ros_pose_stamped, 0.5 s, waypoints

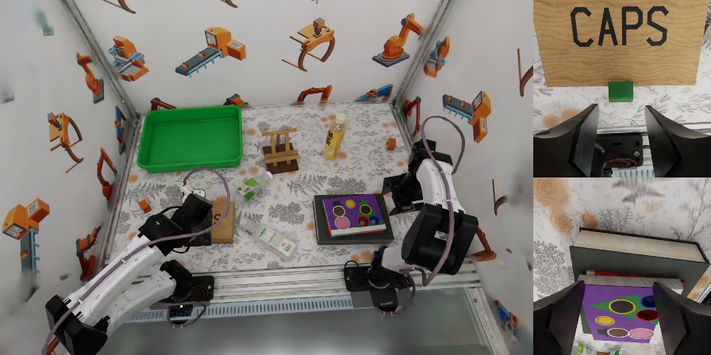R 211 -375 96, 5 -10 -99, -100 -8 -4, 70. L 133 235 101, 49 -3 -87, -5 -100 0, 48. Camera -193 27 950, 52 -1 -85, -5 -100 -2
right_pose: {position: {x: 0.2110, y: -0.3750, z: 0.0961}, orientation: {x: 0.733, y: -0.678, z: 0.054, w: 0.021}}
right_gripper: {position: 0.0703}
left_pose: {position: {x: 0.1328, y: 0.2352, z: 0.1005}, orientation: {x: 0.968, y: -0.026, z: 0.251, w: 0.008}}
left_gripper: {position: 0.0482}

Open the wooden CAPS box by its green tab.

right_pose: {position: {x: 0.2039, y: -0.3713, z: 0.0945}, orientation: {x: 0.732, y: -0.680, z: 0.036, w: 0.027}}
left_pose: {position: {x: 0.1328, y: 0.2352, z: 0.1005}, orientation: {x: 0.968, y: -0.027, z: 0.248, w: 0.010}}
